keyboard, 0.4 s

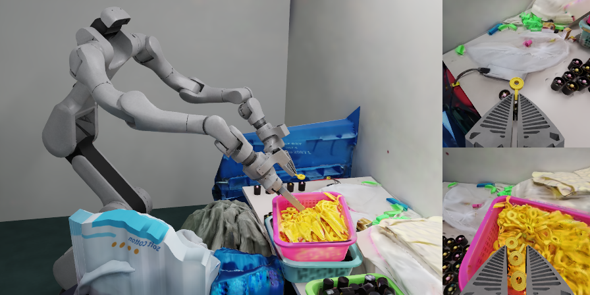R 260 748 1482, 69 72 9, 19 -6 -98, 37. L 308 820 1928, 55 77 -34, -58 6 -81, 6. Camera 907, 0 34 94, 100 0 0

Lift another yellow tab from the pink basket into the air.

R> d1 f1 x1 L> d5 f6 w4 k1 q5 j2 x6
